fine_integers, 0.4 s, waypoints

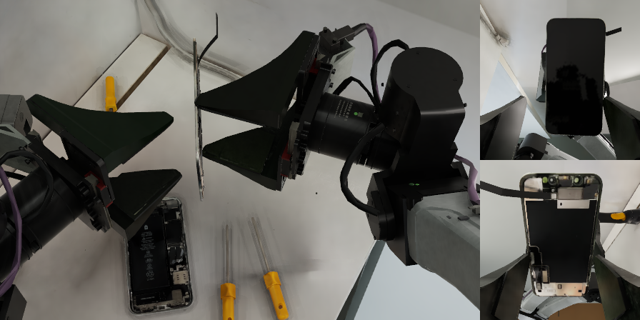R 247 -41 228, 49 87 0, 1 -1 -100, 74. L 234 15 215, 64 -77 -2, 1 -1 100, 86. Camera -119 -5 710, 55 -9 -83, -16 -99 0
24660,-4070,22800,-15405,3949,-4125,7379,23402,1464,21479,15153,5541,5371,8575

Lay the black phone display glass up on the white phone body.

24569,-3832,21533,-15345,4107,-3986,6336,23349,1447,21480,15190,5495,5332,8597
